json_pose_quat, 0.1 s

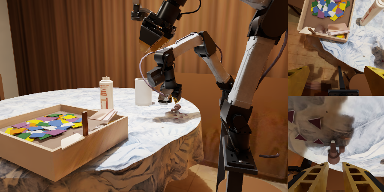R 269 -70 61, -11 -41 -91, 98 -22 -1, 22. L 272 351 324, 50 0 -87, 0 -100 0, 94. Camera 87 989 326, 30 -93 -22, -95 -30 0
{"right": {"position": [0.269, -0.070, 0.061], "rotation": [0.130, 0.762, 0.611, -0.173], "gripper": 0.022}, "left": {"position": [0.272, 0.351, 0.324], "rotation": [0.000, -0.966, 0.000, -0.258], "gripper": 0.094}}

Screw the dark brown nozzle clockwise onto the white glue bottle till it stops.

{"right": {"position": [0.264, -0.072, 0.044], "rotation": [0.139, 0.759, 0.608, -0.186]}}
